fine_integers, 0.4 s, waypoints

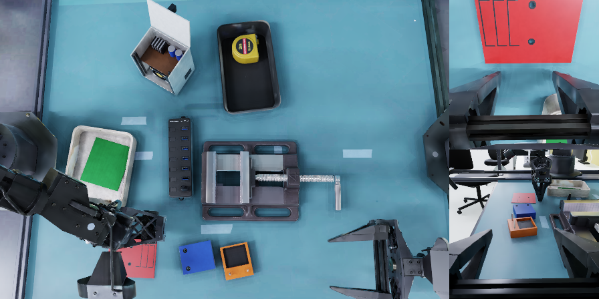R -200 -169 109, 1 100 -3, 100 -1 1, 70. L -134 208 21, 1 1 -100, 5 100 1, 57. Camera -152 4 806, 22 3 -98, 0 -100 -3
-20009,-16927,10922,-12387,-12351,-12111,6964,-13384,20837,2105,744,31338,145,5691

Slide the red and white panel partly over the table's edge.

-19980,-16925,10912,-12395,-12354,-12123,7000,-13273,20947,927,748,31321,218,5783
